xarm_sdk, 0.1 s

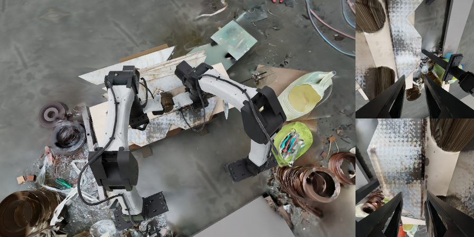R 326 -117 50, -7 1 -100, 100 0 -7, 48. L 305 123 133, -29 2 -96, -96 -4 29, 40. Camera 81 58 892, 25 -9 -96, -36 -93 0
right.set_servo_cartesian([325.7, -117.2, 49.9, -175.8, -0.6, 90.1])
right.set_gripper_position(414)
left.set_servo_cartesian([304.9, 123.5, 133.4, 163.2, 1.7, -88.2])
left.set_gripper_position(343)

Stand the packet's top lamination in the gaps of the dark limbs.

right.set_servo_cartesian([324.0, -116.3, 44.0, -175.5, 0.1, 91.4])
right.set_gripper_position(403)
left.set_servo_cartesian([311.5, 118.9, 136.7, 164.4, 0.7, -89.0])
left.set_gripper_position(339)
